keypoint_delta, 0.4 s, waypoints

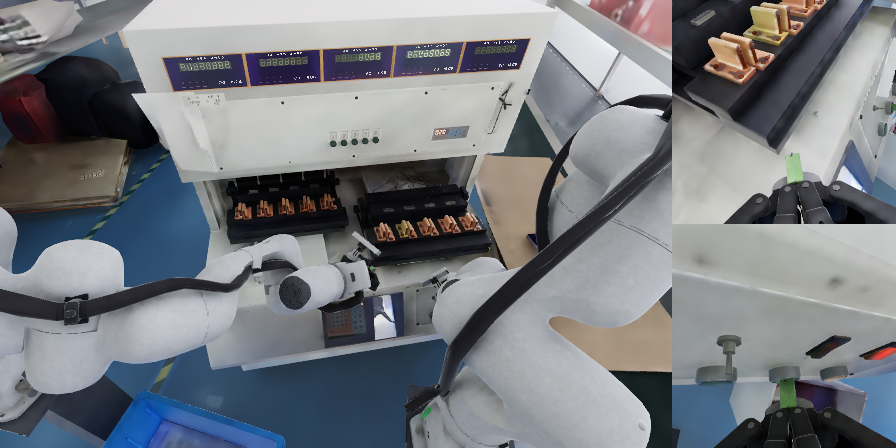R 366 918 542, 30 88 37, 83 -43 36, 0. L 100 765 597, 54 58 61, 74 1 -67, 0. Camera 772, 0 70 72, 100 0 0

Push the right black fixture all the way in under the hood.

R499501501496502499503498502 L509500503502500498502500498
